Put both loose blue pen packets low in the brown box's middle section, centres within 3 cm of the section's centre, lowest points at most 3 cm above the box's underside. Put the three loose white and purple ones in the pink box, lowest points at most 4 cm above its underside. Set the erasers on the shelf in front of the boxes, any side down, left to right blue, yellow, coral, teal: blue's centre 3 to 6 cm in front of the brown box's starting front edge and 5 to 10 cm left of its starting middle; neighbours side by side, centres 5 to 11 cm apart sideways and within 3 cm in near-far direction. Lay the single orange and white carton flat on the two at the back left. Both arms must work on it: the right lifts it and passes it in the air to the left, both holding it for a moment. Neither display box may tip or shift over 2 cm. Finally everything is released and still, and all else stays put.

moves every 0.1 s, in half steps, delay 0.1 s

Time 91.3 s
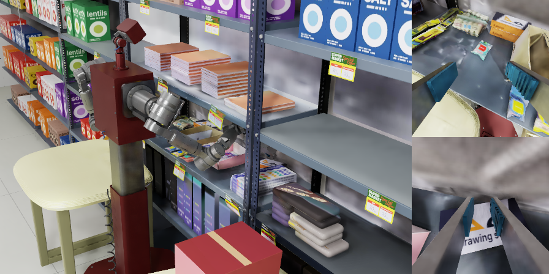C522 R581756814551569551571500429024e510708719 L443746891546566559584488448074e359732864

hold
L506504502502504501500e499500504
L523512505504514505500e497496519
L541524515508526510500e495490540
L552534522510534511500e490484556
L557542530508538510500e485478567
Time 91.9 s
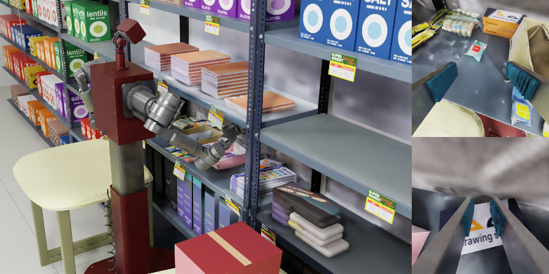C522 R581756814551569551571500429024e510708719 L450751894552566554574496433074e357730871

L551544538505538510500e483472570
L544540550503534509500e480468571
L534530558501528503500e478464567
L525520564500520500500e476464558
L518510564499514497500e481468547
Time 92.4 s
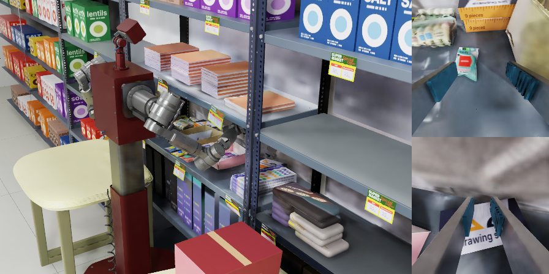C522 R581756814551569551571500429024e510708719 L461761907562568539552502414074e353723887

L512500551498508496500e484474535
L504496534e490484522
L501496513e496494507
hold
hold
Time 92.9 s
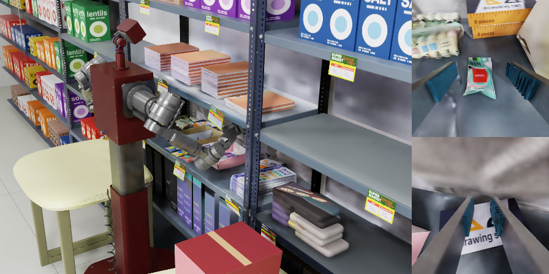C522 R581756814551569551571500429024e510708719 L463761914564568536549500413074e351719893

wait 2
L505512503e499502497
L511534509e502506494
L511540509e502506494
L505520503e499502497
hold
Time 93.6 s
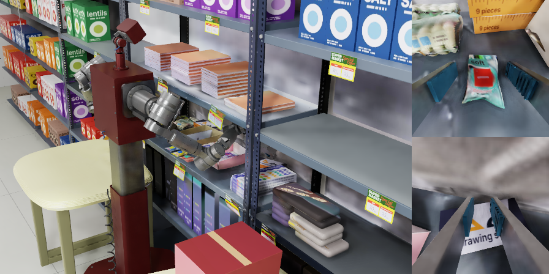C522 R581756814551569551571500429024e510708719 L464767916564568536549500413074e351719893

hold
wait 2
L500500500501500498495
L500500500501500498495
L500502500500500500490
L500500500500500500490
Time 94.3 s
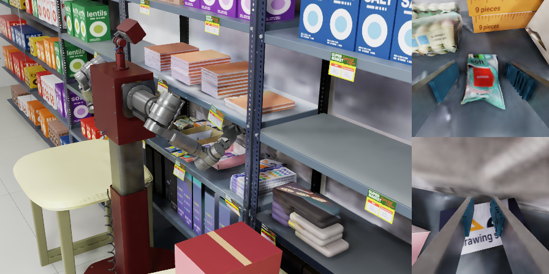C522 R581756814551569551571500429024e510708719 L464767916564567536549500413067e351719893

L500498500500500500490
L500500500500500500490
L500500500500500500490
L500500500500500500490
L500500500500500500490
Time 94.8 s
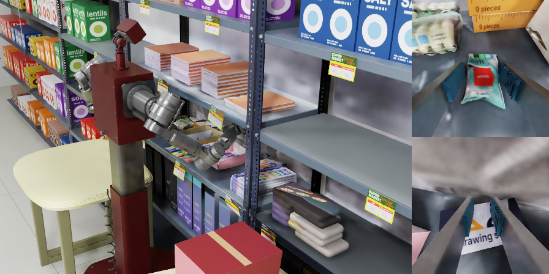C522 R581756814551569551571500429024e510708719 L464767916564568536549500413047e351719893

L500500500500500500490
L500500500500500500490
L500500500500500500490
L500500500500500500490
L500500500500500500495
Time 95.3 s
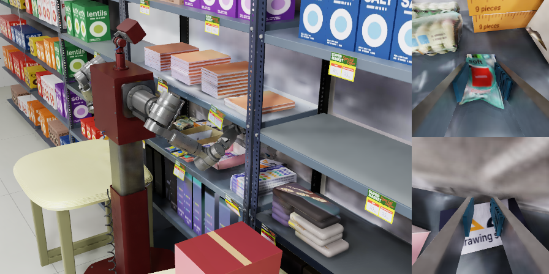C522 R581756814551569551571500429024e510708719 L464767916564568536549500413037e351719893

L500500500500500500495
L500488500500500500495
L500476500500500500505
L502472501e503480528
L501472503e503476533
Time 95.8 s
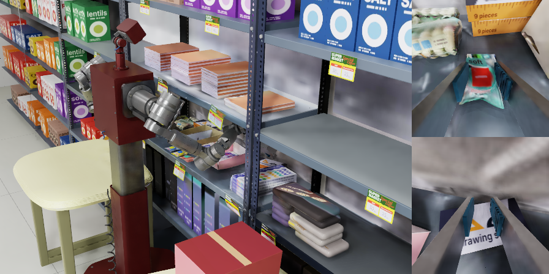C522 R581756814551569551571500429024e510708719 L465764916565567536549500413037e351719893

L501478503
L500492500
hold
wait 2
L501498491e501504496
L506496466502502501500e511518479
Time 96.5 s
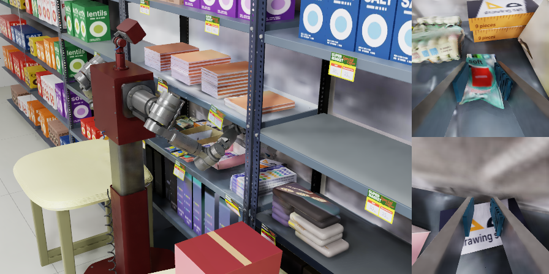C522 R581756814551569551571500429024e510708719 L464760916564567536549500413037e353718895

L507492435e522536455
L502482416502496501500e530548431
L491470415502488501500e537554410
L474464423496478502500e535552391
L451468439489470502500e531544382
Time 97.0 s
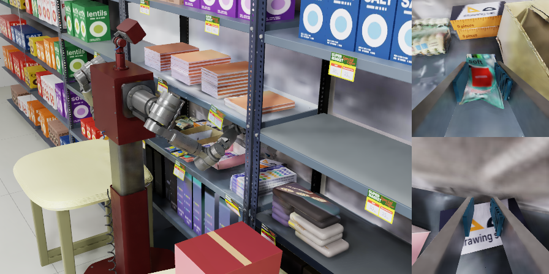C522 R581756814551569551571500429024e510708719 L464755898561568541554502416037e358726880

L429472451484462502500e521534376
L414482463481456504500e518522381
L411494468478458507500e516510396
L425502473481468507500e508502422
L452504483488480504500e504500450
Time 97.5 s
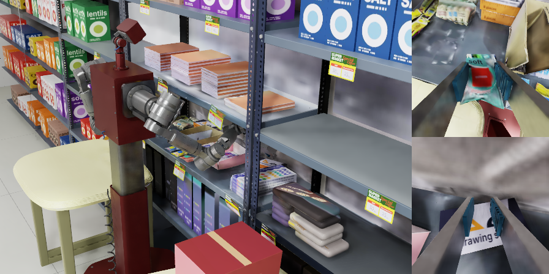C522 R581756814551569551571500429024e510708719 L442749886541578548581493442037e364733852

L481502492494492501500e501500479
L497500498
hold
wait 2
L506500494e504500501
L529502478499506497500e513500502
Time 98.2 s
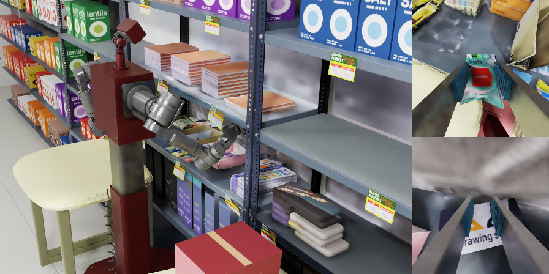C522 R581756814551569551571500429024e510708719 L440750885539579547583492445037e365733847

L557502453497514493500e522500503
L580502428495520492500e536498504
L596502407495524492500e544498505
L600502394497528491500e551496507
L601502377499532490500e554492509
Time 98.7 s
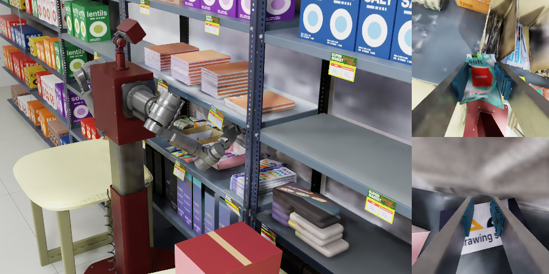C522 R581756814551569551571500429024e510708719 L461751865552578536571485431037e375732848

L595506369503532492500e558490509
L585512367504532493500e563486510
L572518375509530494500e562482512
L559524388512528496500e562480512
L547530406514526497500e557478511
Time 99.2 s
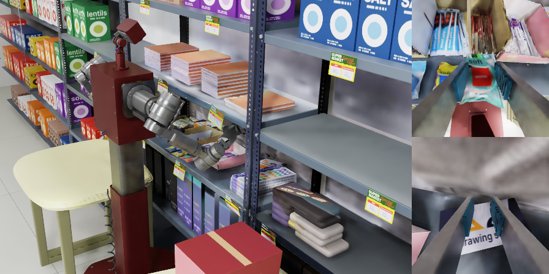C522 R581756814551569551571500429024e510708719 L482755832564573524548486414037e389729851

L538534427516522498500e552476512
L531534449517518496500e548476510
L525530466517514496500e541478510
L519526481516510498500e533480507
L515520491511508498500e524486506
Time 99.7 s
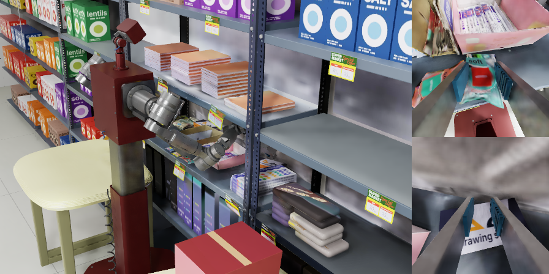C522 R581756814551569551571500429024e510708719 L490764819569568524535498406037e401724853

L509512497506504499500e514492504
L503504499e506496499
L501500498
hold
hold
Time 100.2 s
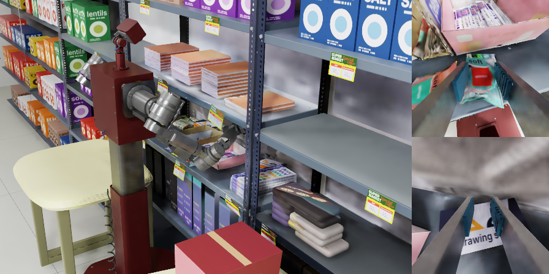C522 R581756814551569551571500429024e510708719 L491766819570567525533501406037e403722854

hold
L500500500500500500524
L500500500500500500524
L500500500500500500509
hold
hold
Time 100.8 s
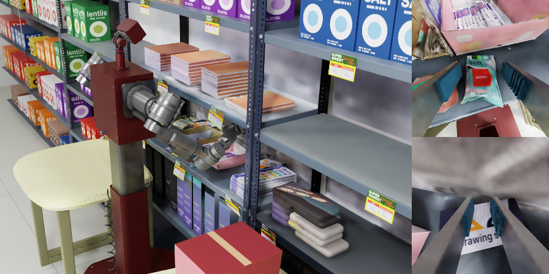C522 R581756814551569551571500429024e510708719 L491766819570567525533500406061e403722853

hold
L498488499
L497476498
L495472497e483512479
L495476497e474518474
L497490498
hold
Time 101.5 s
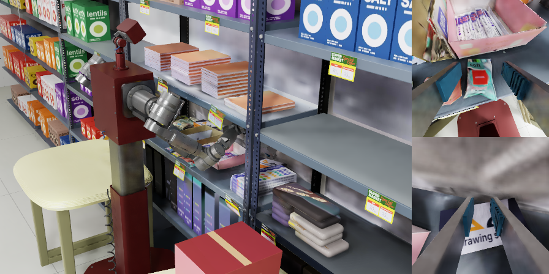C522 R581756814551569551571500429024e510708719 L490761818570567524533500406061e401724851

hold
hold
L499498504497496498500e494504501
L502492516488486490500e481510504
L503486533478476479500e464520508
L501482550471468471500e447526511
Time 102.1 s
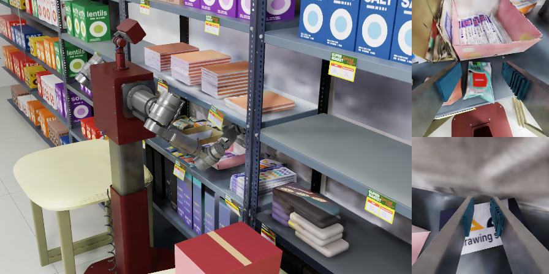C522 R581756814551569551571500429024e510708719 L490758821573563525542488410061e396726851

L496476564467462467500e436528511
L491472573466460464500e432526508
L483472577471462464500e430522509
L479474572476468468500e437518509
L482478557481478474500e448512507
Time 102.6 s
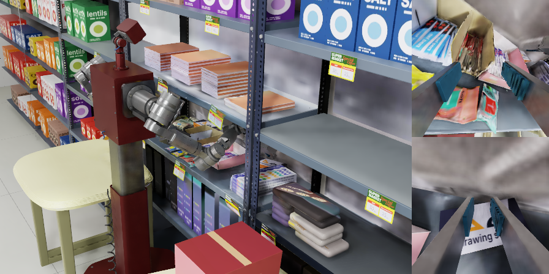C522 R581756814551569551571500429024e510708719 L488751837580548535558451435061e383731853

L486486536490488486500e469506504
L493494514496494495500e490502501
hold
hold
hold
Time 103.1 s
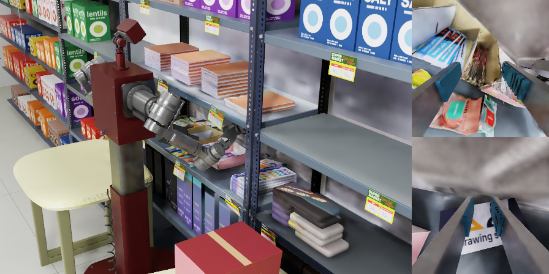C522 R581756814551569551571500429024e510708719 L486748843582543538557441443061e376733854

hold
L501500503e499500502
L501498506496498495500e496500502
L501494513493494488500e490502505
L501490520491492485500e486502507
L501488524489490481500e482502510
L499486528486490477500e476502511
L497482527483492475500e472502513
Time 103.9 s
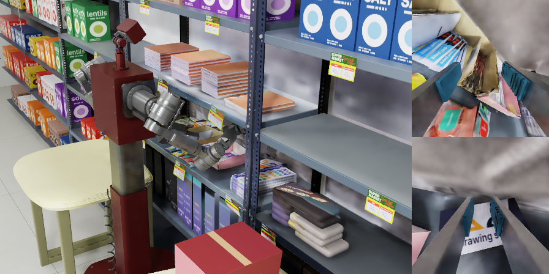C522 R581756814551569551571500429024e510708719 L487746849585533541551427455061e372733856

L497482527481492474500e470502514
L495480526481494471500e470502514
L493480522481496471500e466500516
L491480518481498471500e465500513
L490480515480502472500e464498515
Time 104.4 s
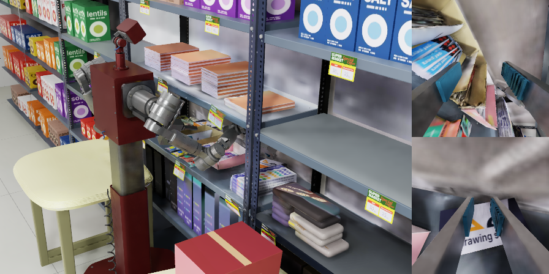C522 R581756814551569551571500429024e510708719 L485740855590517541530408474061e364734859

L489484510480504475500e464498515
L488486507482504476500e467496514
L487488501483508479500e468496513
L487490498483510482500e470496514
L488494497484508485500e475496510
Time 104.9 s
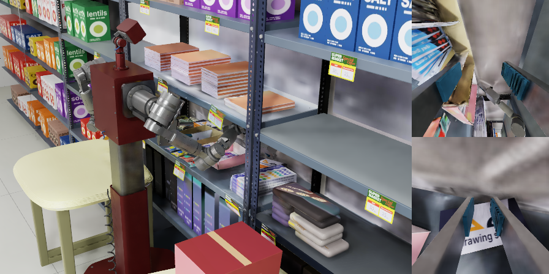C522 R581756814551569551571500429024e510708719 L483737856594505534510401490061e356733863

L490496493486508488500e478496507
L492496495489508491500e483496508
L492498497493504496500e487498506
L497500498497502498500e493498503
Le497500501
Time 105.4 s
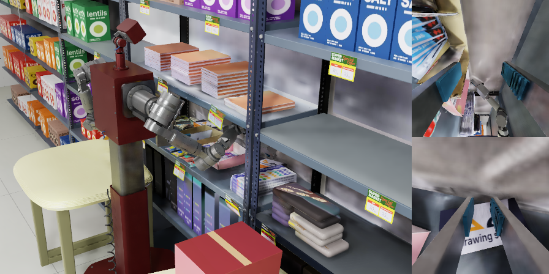C522 R581756814551569551571500429024e510708719 L480735854596500528500400501061e351732864

hold
hold
hold
hold
R500506500499500502536
R500510500499502502536
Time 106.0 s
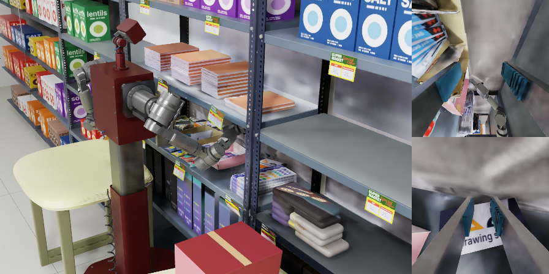C522 R582756813551569551571500429046e510708719 L480735854596500528500400501061e351732864

R499510502500502500514
R499510502
R500508500
R500508500
R499508502
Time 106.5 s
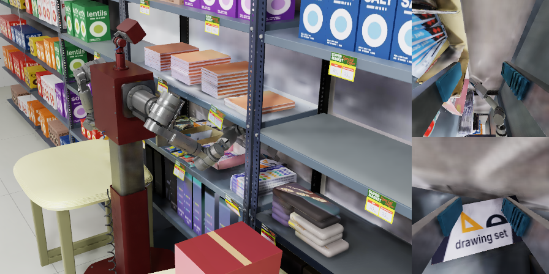C522 R582758813552570550570500429060e510709720 L480735854596500528500400501061e351732864

R498508499
R500508500
R500508500
R500508500
R500508500
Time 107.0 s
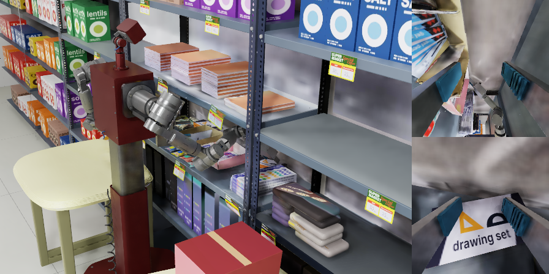C522 R582760813552569550570500429060e509709720 L480735854596500528500400501061e351732864

R499508502
R497508501
R498506499
hold
hold
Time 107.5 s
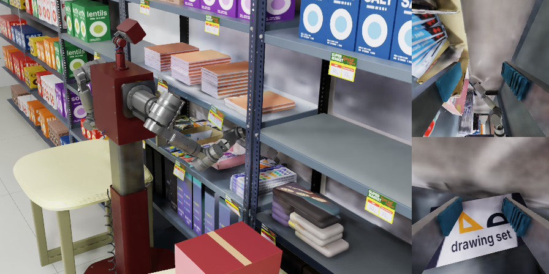C522 R582761814552569551570500428060e508710720 L480735854596500528500400501061e351732864

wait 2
R498504499
R492504495
R487502491
R480504487
R475504484
R474504481
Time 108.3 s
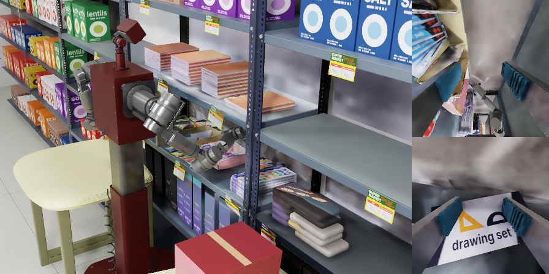C522 R578760813552568552570501429060e507711717 L480735854596500528500400501061e351732864

R476504482
R476504482
R488504490
R486504488
R479502484
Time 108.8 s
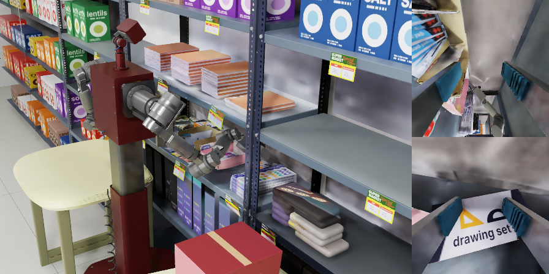C522 R573760809552568552570500429060e505715712 L480735854596500528500400501061e351732864

R476504482
R479504484
R481504485
R483502486
R484502487
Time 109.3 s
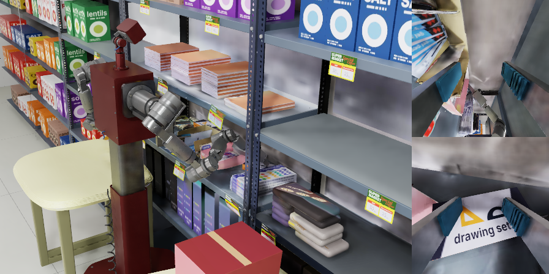C522 R568760806552568551570500429060e503717708 L480735854596500528500400501061e351732864

R486504488
R487504491
R492504495
R496492495
R499478497
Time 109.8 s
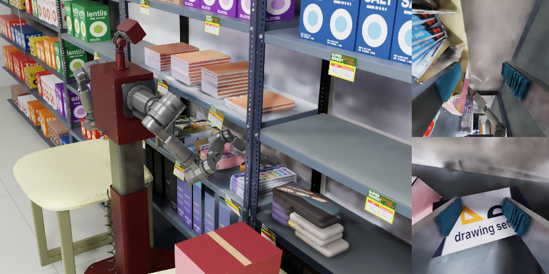C522 R565760803552569551570500429060e502718706 L480735854596500528500400501061e351732864

R501474498
R500472500
R500480500
R500492500
hold
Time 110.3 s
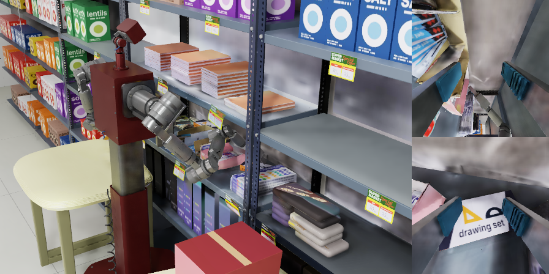C522 R565756803551569550570500429060e504717706 L480735854596500528500400501061e351732864

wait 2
R499500504500498500500e503496502
R497504515497490501500e514488504
R499506523494482501500e527476506
R501506527495480504500e536468507
R507504526495478504500e542462506
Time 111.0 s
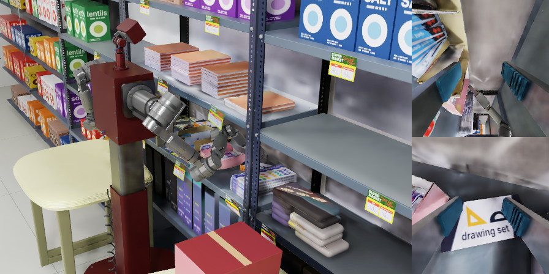C522 R564757807544572554578499437060e508713707 L480735854596500528500400501061e351732864

R512500522495480504500e542458506
R516496515498484503500e536460504
R516492508501488503500e528468501
R512494503e516480501
R506498502e505492503
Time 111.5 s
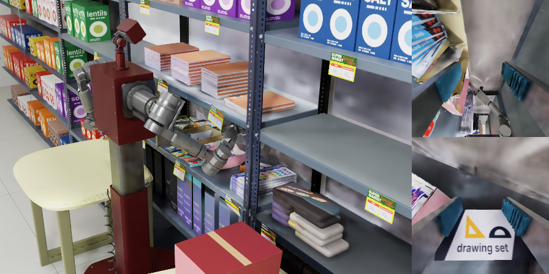C522 R568756811535574557585500448060e516705708 L480735854596500528500400501061e351732864

hold
hold
hold
hold
R503508502500500500484
R506514506500498500484
